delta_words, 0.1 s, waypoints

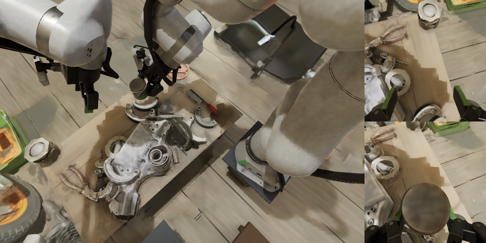R -168 619 395, -68 67 -30, -40 0 91, 64. L -321 528 294, -42 87 -27, -51 2 86, 91. Camera 767, 0 92 39, 100 0 0

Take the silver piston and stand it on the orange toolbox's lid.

R near 1 tipaway 0 close 40 L left 4 up 5 away 6 ccw 1 tipleft 2 close 1
